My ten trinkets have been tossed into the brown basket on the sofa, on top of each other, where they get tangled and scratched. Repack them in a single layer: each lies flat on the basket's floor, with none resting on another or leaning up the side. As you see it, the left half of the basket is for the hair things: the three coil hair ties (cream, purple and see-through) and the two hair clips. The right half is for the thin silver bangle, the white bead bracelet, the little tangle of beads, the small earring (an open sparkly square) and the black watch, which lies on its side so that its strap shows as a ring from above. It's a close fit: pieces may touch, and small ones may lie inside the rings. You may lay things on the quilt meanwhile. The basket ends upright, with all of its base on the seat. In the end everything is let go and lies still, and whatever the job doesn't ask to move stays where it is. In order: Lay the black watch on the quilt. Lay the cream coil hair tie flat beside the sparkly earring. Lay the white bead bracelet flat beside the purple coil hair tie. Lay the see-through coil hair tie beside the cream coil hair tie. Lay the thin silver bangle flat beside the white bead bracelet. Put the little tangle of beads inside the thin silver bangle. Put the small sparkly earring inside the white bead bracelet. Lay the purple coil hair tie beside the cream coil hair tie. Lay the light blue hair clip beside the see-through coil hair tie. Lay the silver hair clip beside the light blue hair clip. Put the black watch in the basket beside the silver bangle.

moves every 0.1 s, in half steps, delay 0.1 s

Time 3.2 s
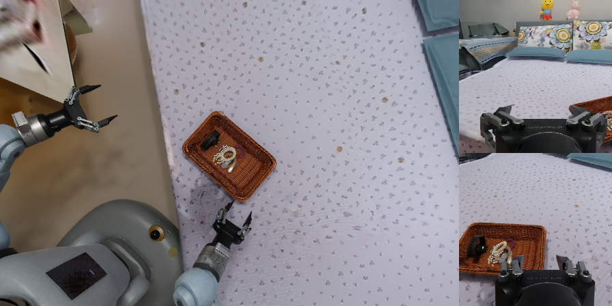C582 R509747248539569561582504443058e498726119 L413730326583529548550501414104e296737223

R466528561482504511491
R479518538489502506500
R483516536489504506487e569424567
R474530544482506511487e592374589
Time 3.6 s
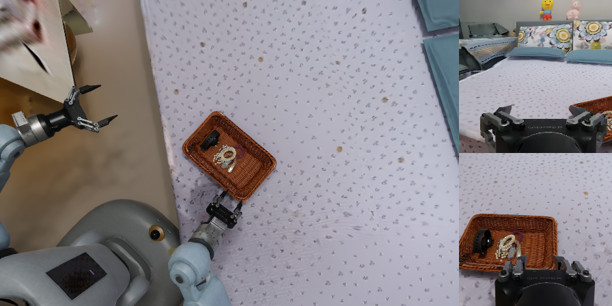C582 R502753257534578552580504441046e506726139 L413730326583529548550501414104e296737223

R482526553479504508491
R490516534489502503500
R489518533489504503488e523442570
R476526538483506509488e521436587
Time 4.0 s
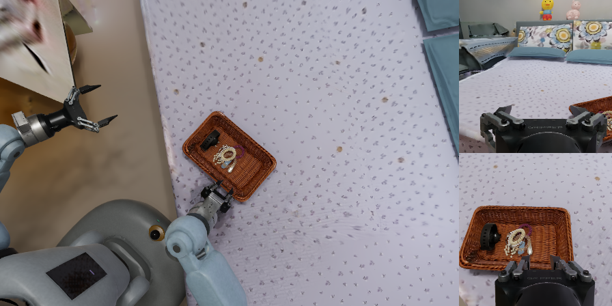C582 R497758264530585542579503438034e518709155 L413730326583529548550501414104e296737223

R483518546485504508491
R492518536488504505500
R495514520493504502500e505464539
R495510517496502502491e505460534
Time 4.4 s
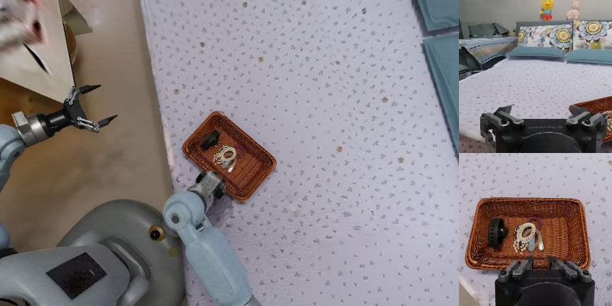C582 R492762272526591533577501436024e520701170 L413730326583529548550501414104e296737223

R495508517494502503491
R492508517494502503494
R495508514494502503500e502464531
R495508512494502503500e503452530
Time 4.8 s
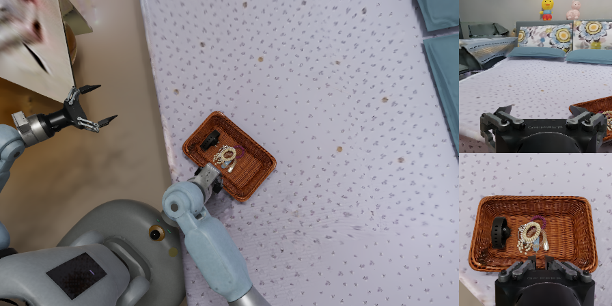C582 R490764274524592530577501436016e520697175 L413730326583529548550501414104e296737223

R502502513
R498506511496502502500
R495508512e497462527
R499504510e500450521
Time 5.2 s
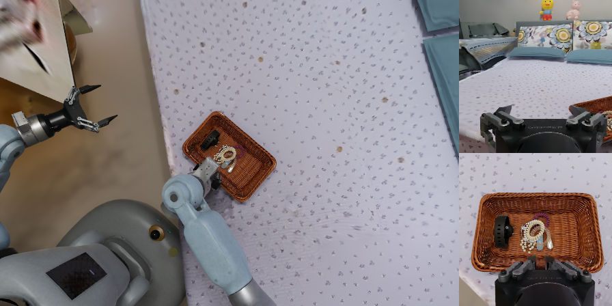C582 R488766277522594527576501435016e520691180 L413730326583529548550501414104e296737223

R507498504
R504500501
hold
hold
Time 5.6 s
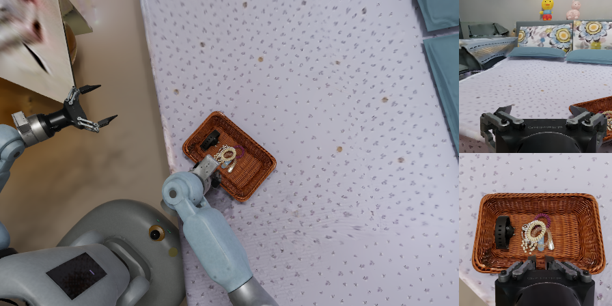C582 R488766277522594526576500435016e520685182 L413730326583529548550501414104e296737223

R500502508499512513500
R504506517500522524500
R511506523503528527500
R511508521501528528500
R511508521501528528500e500516492
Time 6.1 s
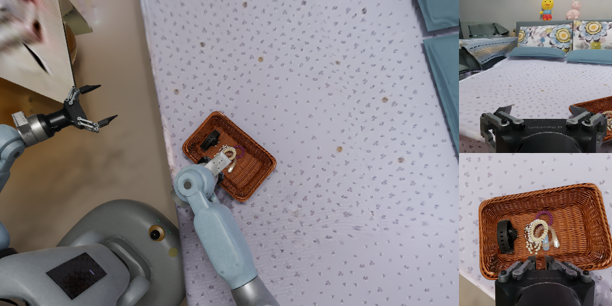C582 R488767280510597524565512425016e520687181 L413730326583529548550501414104e296737223

R512508522501528528500
R512508519501528528500
R512508519501528528500
R511508521501528528500e487578488
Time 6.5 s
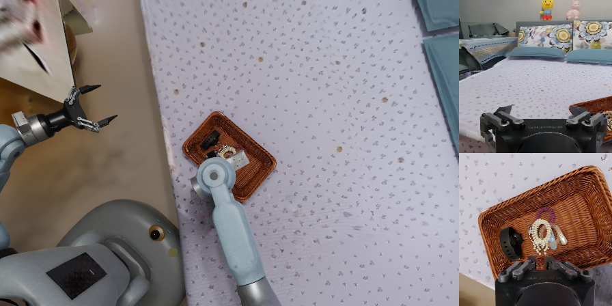C582 R489768285495597524546524414016e520692180 L413730326583529548550501414104e296737223

R507512519502528531500
R503512521502528531500
R507510519500528530500
R505508521502526531500
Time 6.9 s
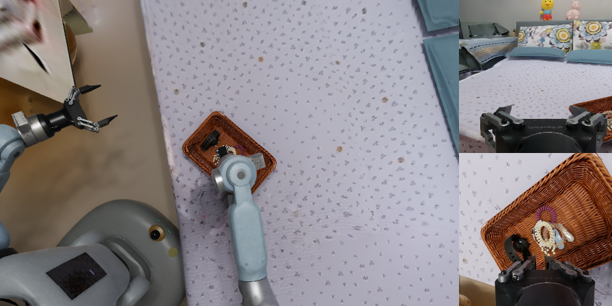C582 R490770289480594528523532408016e516707178 L413730326583529548550501414104e296737223

R505510521502528531500
R507512519500528530500
R504510520500526530500
R505510518502528531500
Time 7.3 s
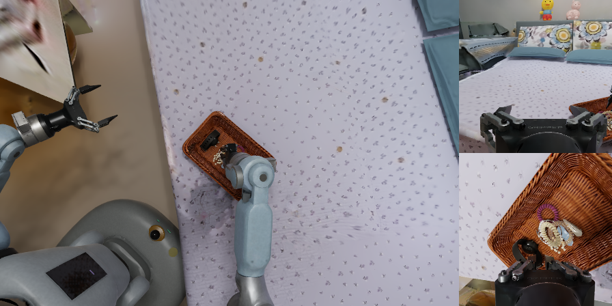C582 R491771293467588534498535406016e510720179 L413730326583529548550501414104e296737223

R505510518502528531500
R505510518500528530500
R505510521500528530500
R505510518502526531500e458548508
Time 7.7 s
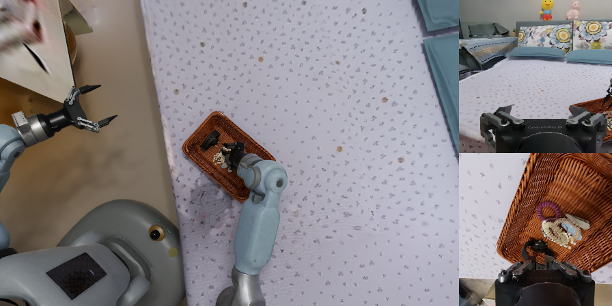C582 R492772297456580542473533410016e503729180 L413730326583529548550501414104e296737223

R507510517502526531500e456546507
R505510515500526527500
R506510514501522523500
R504506514501516520500e467528510
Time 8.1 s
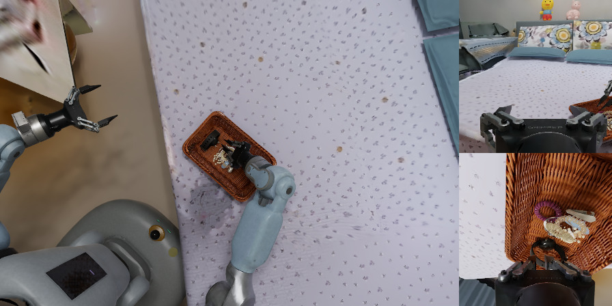C582 R493774301450570551451526417016e496737181 L413730326583529548550501414104e296737223

R503508511500516518500e461530513
R501506514501518520500
R505508510501518520500
R503506506499510513500
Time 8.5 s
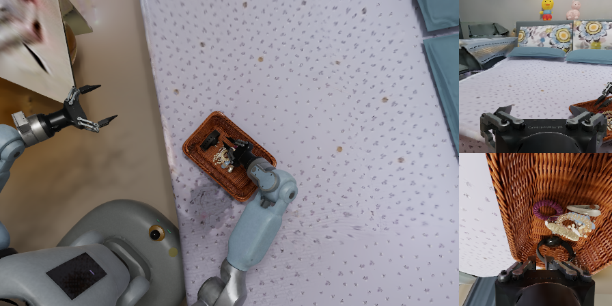C582 R494774304448563558439520423016e490741183 L413730326583529548550501414104e296737223

R501504501e486508506
Re488508505
hold
R500504497
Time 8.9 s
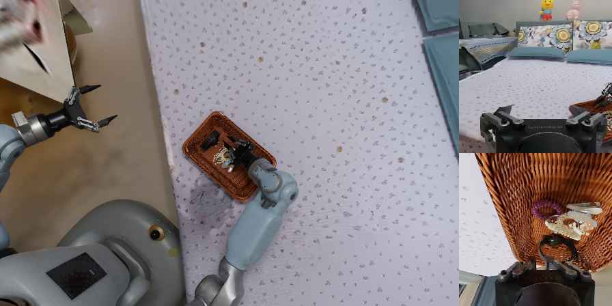C582 R494775305447561559436517425016e488742184 L413730326583529548550501414104e296737223

R500504497
hold
hold
hold
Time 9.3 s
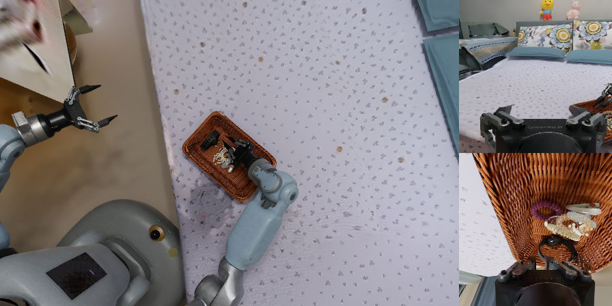C582 R494775305447561559436517425016e488743183 L413730326583529548550501414104e296737223

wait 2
R491512510
R483524522
R475528528
R476528527
R480522522e477508520
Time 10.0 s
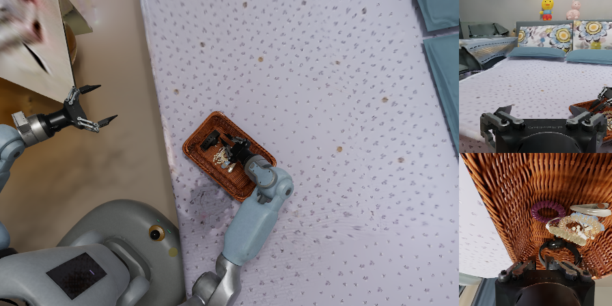C582 R491780308447561559436517425016e486743186 L413730326583529548550501414104e296737223

R483518519e478508518
R488508513
R496506507
R499500504501502499483
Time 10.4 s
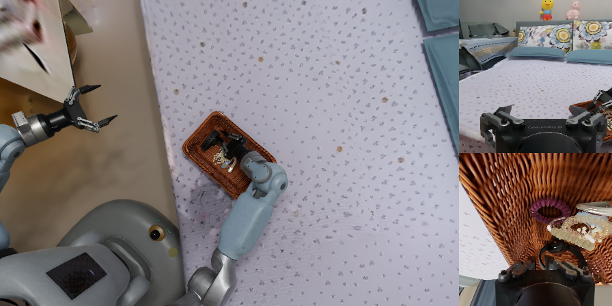C582 R488783311447561559436517425016e483744189 L413730326583529548550501414104e296737223

R497498503503500500483
R499498501501500501491
R500498500500500500494
R500498500500500500494
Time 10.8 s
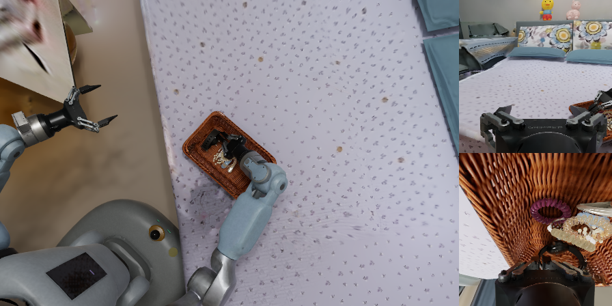C582 R488783312447560560436517425006e483744189 L413730326583529548550501414104e296737223

R499498501500500500494
R499486501
R499474501
R501454501
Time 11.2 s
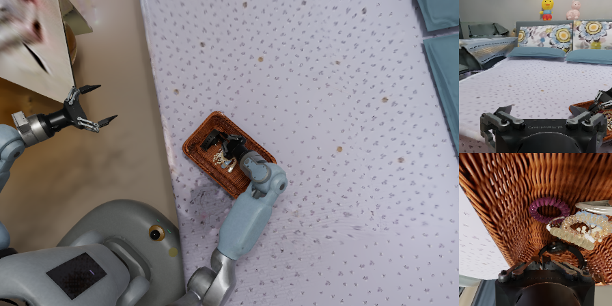C582 R488782311447561559436517425006e483744189 L413730326583529548550501414104e296737223

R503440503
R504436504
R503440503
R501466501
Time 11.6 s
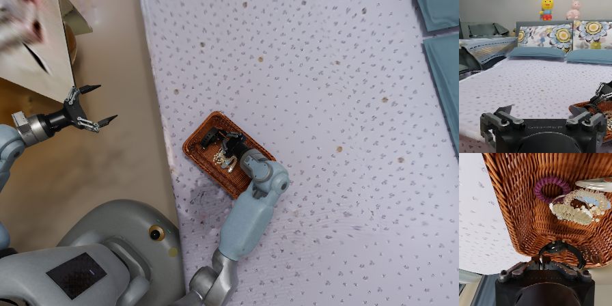C582 R487772312447561559436517425003e484743190 L413730326583529548550501414104e296737223

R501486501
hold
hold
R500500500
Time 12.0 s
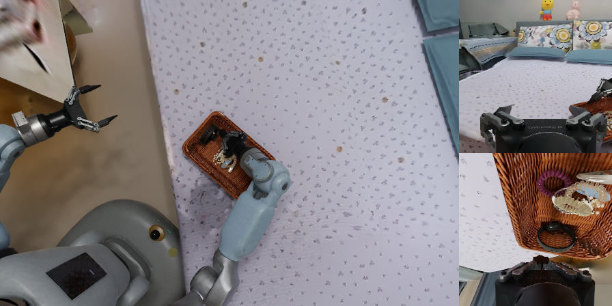C582 R488769312447561560436517425000e485742190 L413730326583529548550501414104e296737223

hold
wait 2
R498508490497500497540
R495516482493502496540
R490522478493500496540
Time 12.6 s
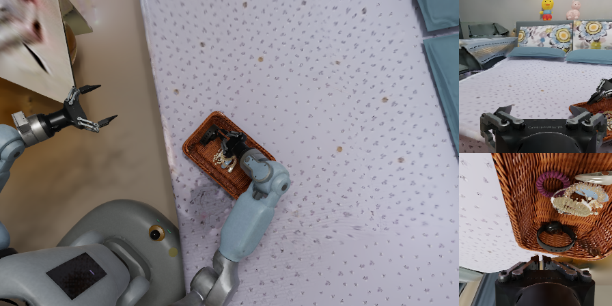C582 R488769311448561559436517426007e485742189 L413730326583529548550501414104e296737223

R488524478493500496540
R489526477491500495540
R488524478491500495540e509504478
R482528490493500496530e506502484
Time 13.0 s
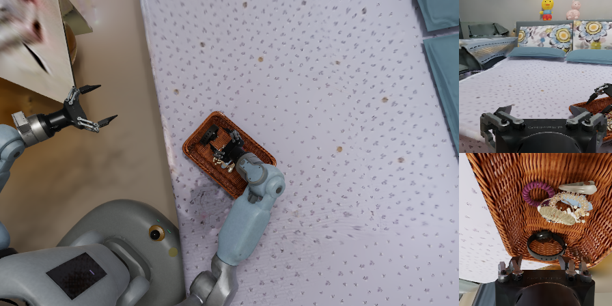C582 R486774306450566556435515425073e484744186 L413730326583529548550501414104e296737223

R480534501496500496517
R474538514499500499507
R471538523
R473536521
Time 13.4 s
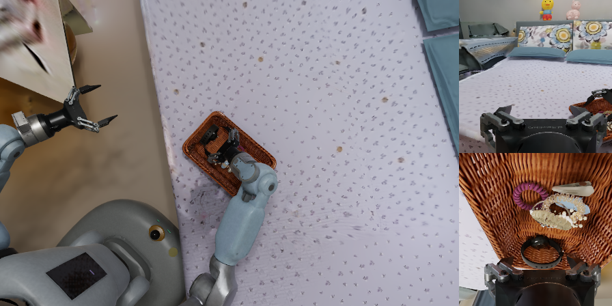C582 R483780308452568555435514426096e484745185 L413730326583529548550501414104e296737223

R477532520
R486522512
R490512505
R497506500499498499477
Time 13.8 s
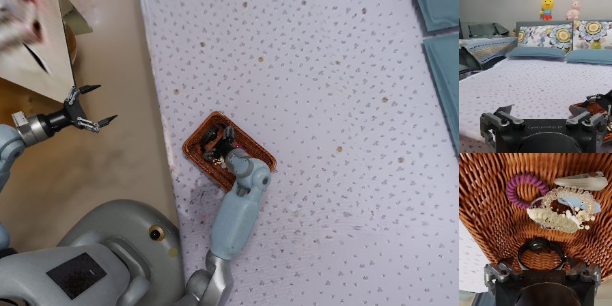C582 R479785311452568555435514425096e481746187 L413730326583529548550501414104e296737223

R497504500499498499477
R499502501500500500482
R497502503500500500493
R496502502500500500493
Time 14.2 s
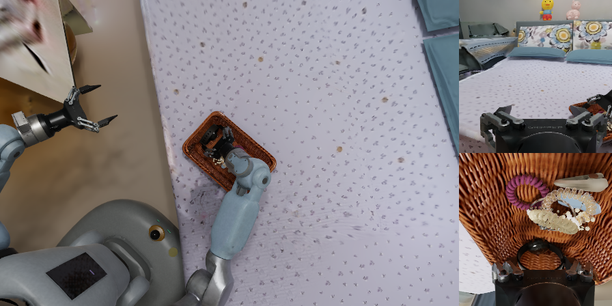C582 R479785311452569554435514425080e481746187 L413730326583529548550501414104e296737223

R497502500500500500493
R500490500
R501480499
R506462497
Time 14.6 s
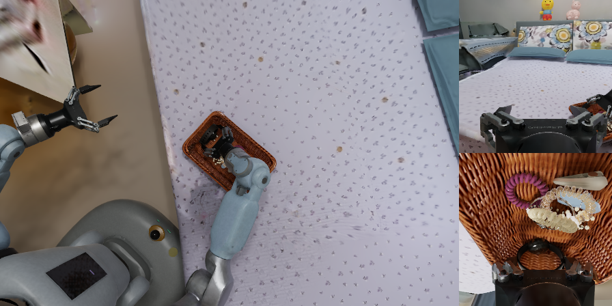C582 R479784311452569554435513425080e482746187 L413730326583529548550501414104e296737223

R511446494
R514436494
R515434495
R511456497e521484497
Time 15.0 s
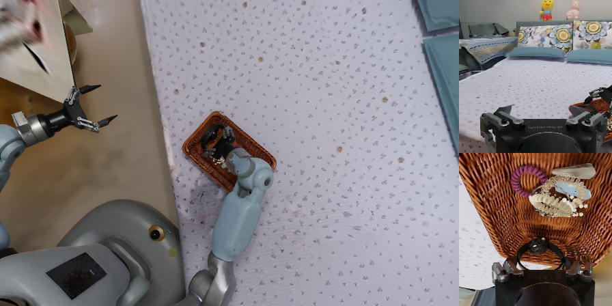C582 R480777309452569554435513425080e484744187 L413730326583529548550501414104e296737223

R507480501e514490496
hold
hold
hold
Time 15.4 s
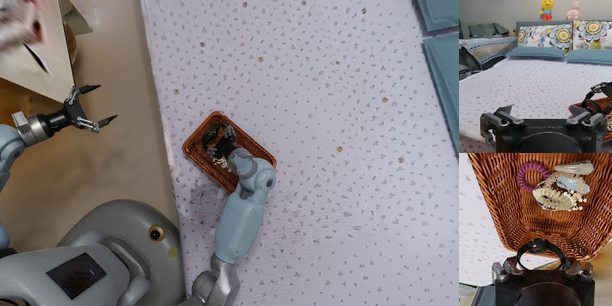C582 R481771309452569554435514425080e487742186 L413730326583529548550501414104e296737223

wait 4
R520492478498494487490
R539482457494488473490
R548472449497486465490
R543472452498484466490
R528484466499488477490e541472472
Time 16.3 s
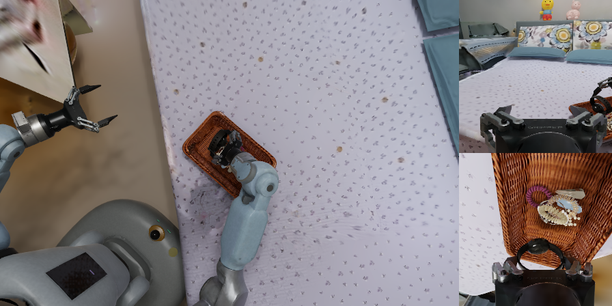C582 R489769301461578549444522420080e493738183 L413730326583529548550501414104e296737223

R532486464497488476490
R539488454495484466490
R528488469497490476490
R525490469499490477490
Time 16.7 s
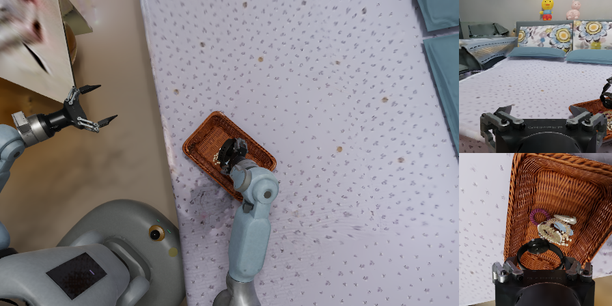C582 R496766293473586544455529415080e502732176 L413730326583529548550501414104e296737223

R537498456496486469504
R551492446494484462500
R544492451495482463490
R546496449495482463490
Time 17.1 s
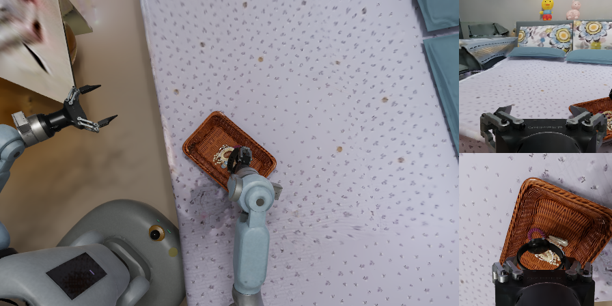C582 R504766285486591540467534412080e508726170 L413730326583529548550501414104e296737223

R544498448494482462490e533452452
R544496448494482462490e534446450
R546494449494482462504
R544496448495482463500
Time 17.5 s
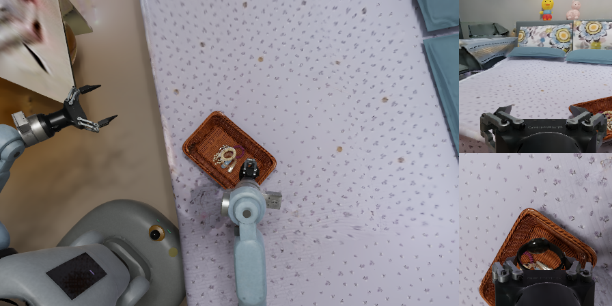C582 R516765273509593535490535407080e515716159 L413730326583529548550501414104e296737223

R541496448495482463490
R543498447494482465490e520450445
R540500447494482465490e517444445
R548496447494484462504
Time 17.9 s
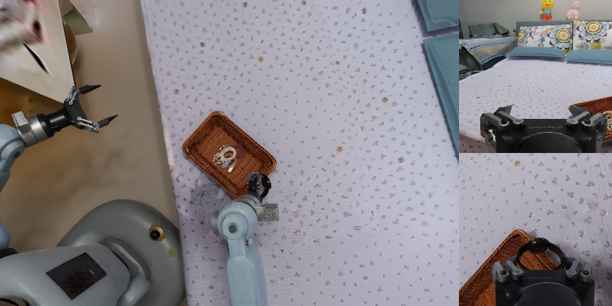C582 R526765262530589534510532406080e517709149 L413730326583529548550501414104e296737223

R540498450492482464500
R533506454494482465490
R530514455493482466490
R525530458491484468490e495484458
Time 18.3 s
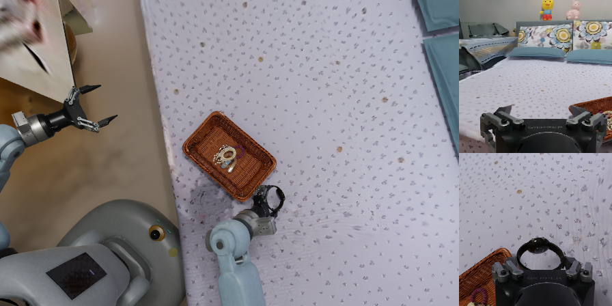C582 R537764253549580535528523407080e518704139 L413730326583529548550501414104e296737223

R525538460494484468504e494488462
R517556469494484471500
R509566475493488475490
R503564481493492481490
